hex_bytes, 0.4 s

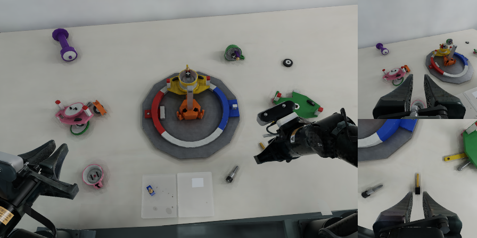R 219 628 216, -10 97 23, 91 -1 42, 19. L -252 459 161, 24 41 88, 96 2 -28, 22. Camera 695, -4 90 43, 100 4 0

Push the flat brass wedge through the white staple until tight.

81580387C808867808D17800800800800800800C64
